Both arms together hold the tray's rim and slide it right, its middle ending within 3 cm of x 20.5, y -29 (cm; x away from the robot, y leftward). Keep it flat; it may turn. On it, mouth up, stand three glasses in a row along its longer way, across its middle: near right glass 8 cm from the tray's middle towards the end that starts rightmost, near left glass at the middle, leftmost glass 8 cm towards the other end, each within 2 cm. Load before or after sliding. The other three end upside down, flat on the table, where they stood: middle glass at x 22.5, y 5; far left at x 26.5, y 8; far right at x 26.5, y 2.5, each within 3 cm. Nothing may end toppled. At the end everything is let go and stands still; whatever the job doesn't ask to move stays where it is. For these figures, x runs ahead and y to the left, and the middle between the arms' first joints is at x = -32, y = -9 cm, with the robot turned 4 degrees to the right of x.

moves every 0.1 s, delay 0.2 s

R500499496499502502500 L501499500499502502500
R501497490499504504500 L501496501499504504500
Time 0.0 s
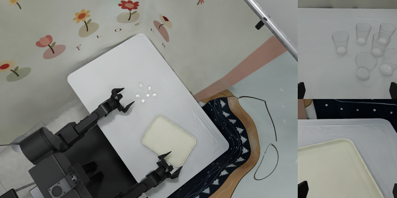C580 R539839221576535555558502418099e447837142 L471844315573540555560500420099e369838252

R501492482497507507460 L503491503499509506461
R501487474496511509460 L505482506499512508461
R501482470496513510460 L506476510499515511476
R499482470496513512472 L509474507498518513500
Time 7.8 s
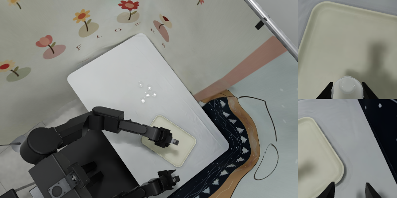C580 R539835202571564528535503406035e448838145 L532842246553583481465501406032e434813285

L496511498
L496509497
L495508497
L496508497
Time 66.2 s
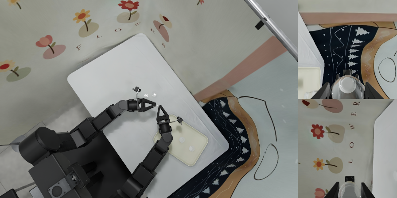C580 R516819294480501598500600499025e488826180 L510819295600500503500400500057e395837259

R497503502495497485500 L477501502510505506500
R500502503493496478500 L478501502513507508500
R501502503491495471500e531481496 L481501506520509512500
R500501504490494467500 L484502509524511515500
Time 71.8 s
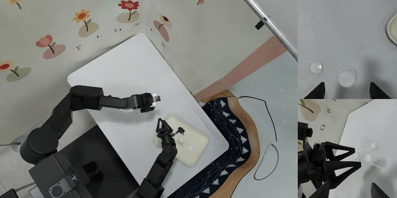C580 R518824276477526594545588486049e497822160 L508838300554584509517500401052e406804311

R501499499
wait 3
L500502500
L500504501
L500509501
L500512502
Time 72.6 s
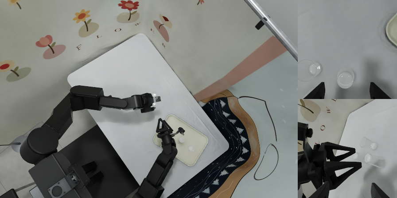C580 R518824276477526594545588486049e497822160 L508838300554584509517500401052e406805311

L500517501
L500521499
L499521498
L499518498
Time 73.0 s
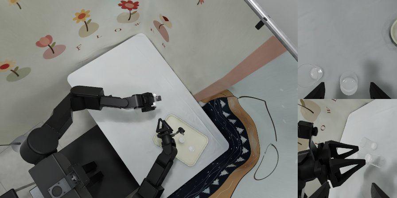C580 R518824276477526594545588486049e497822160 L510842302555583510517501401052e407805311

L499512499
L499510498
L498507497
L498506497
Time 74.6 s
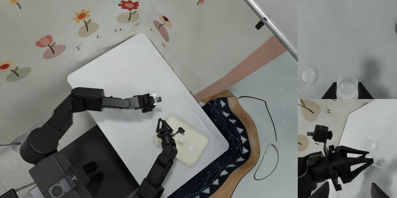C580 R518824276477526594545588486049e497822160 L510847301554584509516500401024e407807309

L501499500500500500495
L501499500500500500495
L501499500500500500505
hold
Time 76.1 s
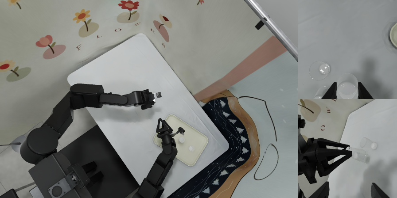C580 R518824276477526594545588486049e497822160 L507832308553584511521499402024e406801314

L488516551501491500500
L488524544502491501500
L491530528501494501500
L492532518500496501500
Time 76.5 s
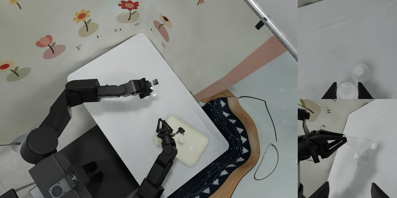C580 R518824276477526594545588486049e497822160 L505835325553583517530500405024e401799317

L491532510499498502500
L494526505
L497516502e500509494
L499510499e500508494
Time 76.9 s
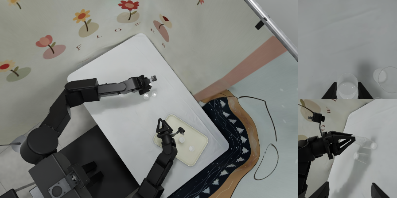C580 R518824276477526594545588486049e497822160 L503844329552583518533500405024e400800316

L499507499
L498503502
L498502503
L498502502
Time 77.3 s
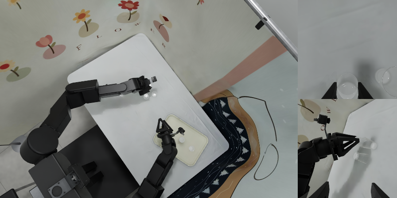C580 R518824276477526594545588486049e497822160 L503847329552584518532500405024e401802315

L498501503
L498502502
L498502501
L499501501
hold
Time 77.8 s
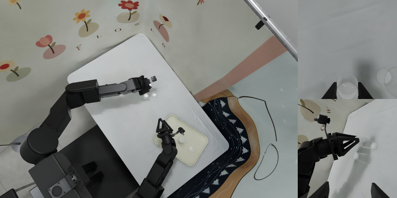C580 R518824276477526594545588486049e497822160 L503847329552584518533500406024e401802314

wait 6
L498497500500500500520
L497493499500500500520
L497482495500500500514
L497471493
L500463483502501497517
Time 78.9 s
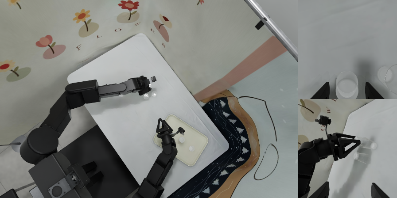C580 R518824276477526594545588486049e497822160 L502847329550585517533500406042e400802314

L502461474502501497517
L509473465501503496509
L513485464501503497500
L512502470499503499500
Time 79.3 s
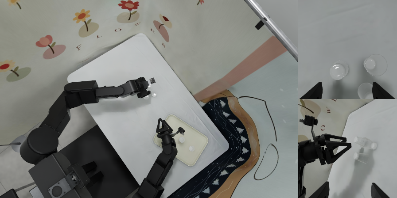C580 R518824276477526594545588486049e497822160 L500837323550585520536501407059e399802315

L512509475499504498500
L506510489
L504508496
L504504498
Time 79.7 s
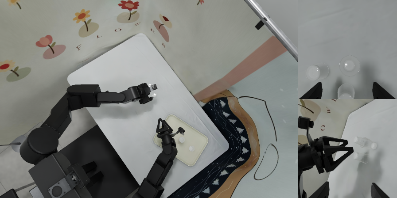C580 R518824276477526594545588486049e497822160 L504837315552583519534500406059e402805312

L503501496
L503499495
L503498495
L503498495
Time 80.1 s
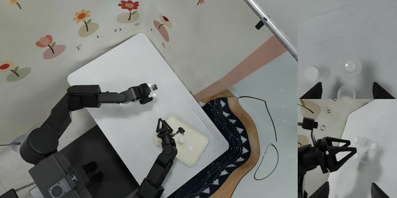C580 R518824276477526594545588486049e497822160 L504839316551584519534500406059e402805312

L503498495
L503498496
L503498497
L502498499
L501498500
L501498500
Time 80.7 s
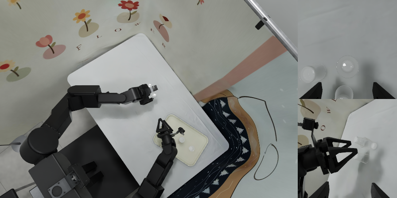C580 R518824276477526594545588486049e497822160 L504840314552584519534500406059e402805312

L501498501
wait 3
L501502500
L502504500
L503509501
L504515502
L505518504
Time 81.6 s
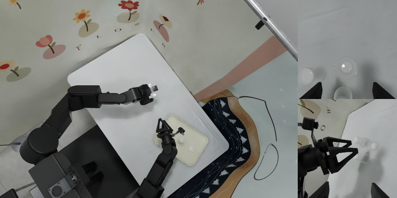C580 R518824276477526594545588486049e497822160 L505840314553583519533500406059e403805311

L507519504
L508516505
L508512505
L506508504
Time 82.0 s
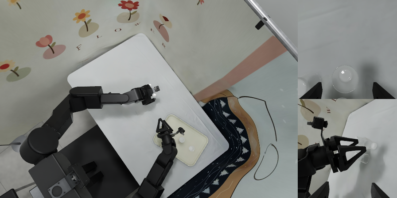C580 R518824276477526594545588486049e497822160 L508847315552583519533500405059e405807310

L506502505
L505498504
L504496503
L503497502500500500495
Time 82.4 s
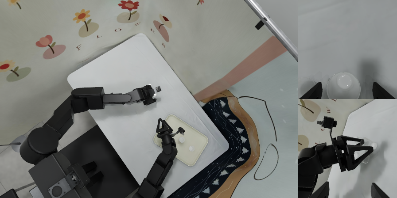C580 R518824276477526594545588486049e497822160 L509850316551584518533500406059e407807309

L503497502500500500495
L503497503500499500490
L502497502500499500490
L502497501500500500490
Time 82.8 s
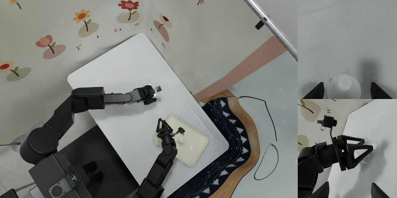C580 R518824276477526594545588486049e497822160 L510849316551584518533500406051e407807309

L501498501500500500490
L500499501500500500490
L500500501500500500490
L499501501500500500490
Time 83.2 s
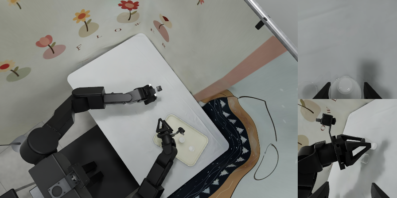C580 R518824276477526594545588486049e497822160 L510849316552584518533500406036e408806309

L499501501500499500490
L499501501500499500495
L499501500500500500495
L499501500500500500495
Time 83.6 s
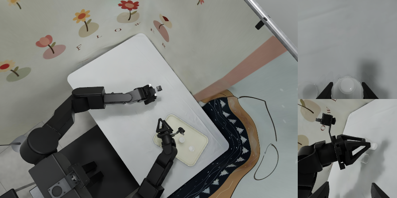C580 R518824276477526594545588486049e497822160 L510848316552584519533500406032e408806309

L499501500500500500505
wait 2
R500500500501500501500 L499495500
R500499500501500502500 L500488500
R501499500501501505500 L500478499497499498500
R500498501502502507500 L503468498495498494500
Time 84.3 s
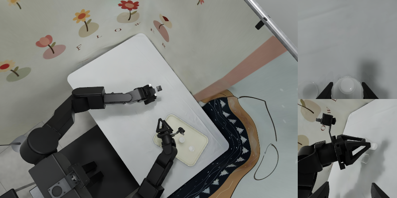C580 R518824276477526594544589486049e497822160 L510848316551584518533500406033e408806309

R499498502503502509500 L504462497491496488500
R497498502504501510500 L502463496487493485500
R499498502504502510500 L498473493482491482500
R501499502503502510500 L496486485477490481500
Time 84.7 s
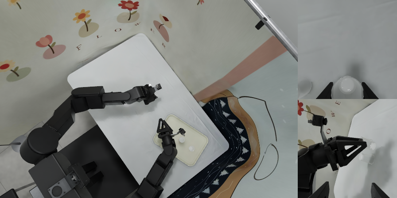C580 R518822276477519595534593490049e495823160 L512836314560579510538483409033e405808308

R499499502503502510500 L494493484477489482500
R500498503504502510500 L499488479476490479500
R499498502504502510500 L500483479476490478500e489536457
R500500502503502511500 L498486482476489479500e491535452
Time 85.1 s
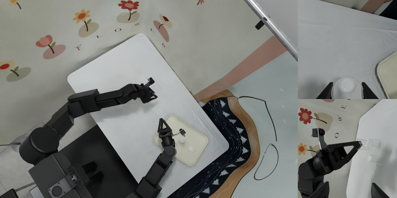C580 R518820276477511597521598494049e492825162 L511830309579561497540443428033e399818299

R499499503503502510500 L499486482475489479500
R500499504503502510500 L498486483476490479500
R498498507503502508500 L497486485477489479500
R498500511502502506500 L496488485476489480500
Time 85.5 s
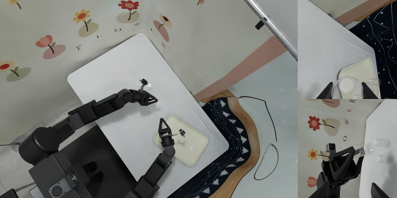C580 R518819277478504598507600498049e489827163 L512825302594533493527413460033e397830281

R496500514502500505500 L496489485478491482500
R496501515501500503500 L496490488481491485500
R499499512 L496492493487493489500
R499499509 L497495495491495492500
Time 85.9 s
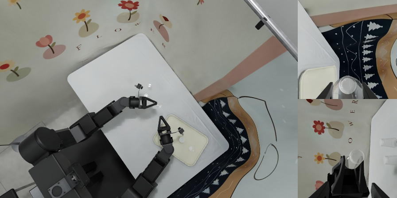C580 R517820280480501598501600499049e487828166 L511820297600507500506401492033e397836264

R500497506 L497497498496498496500
R500497505 L497500499e494500501
R501495505 L496501500e493500504
R501496505 L496502499
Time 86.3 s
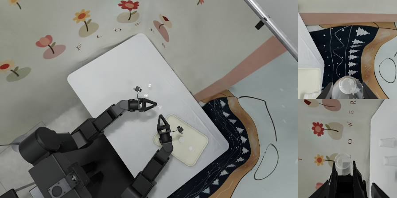C580 R516821281480501598500600499049e486829168 L511818296600499504499400501033e398837257

R501495505 L496502501
R501495505 L496502500
R500495504 L497501501
R500499502 L498500500
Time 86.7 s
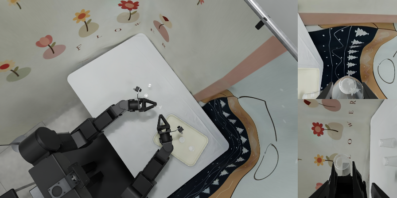C580 R517821282480501598500600499049e486829168 L511818296600499504499400501033e398837257

hold
hold
hold
hold
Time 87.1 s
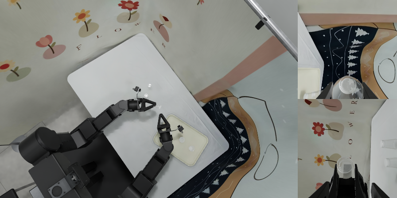C580 R517820283480501598500600499049e487828169 L511818296600499504499400500033e397838257

R500499502
R500498505
R500496511
R500495515
R499495518
R498497519
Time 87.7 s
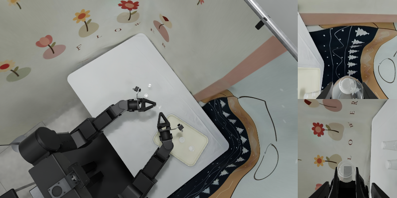C580 R517820285480501598501600499049e487828171 L511818296600500504500400500033e397838257

R497499517
R497500514
R499502509
R500502505
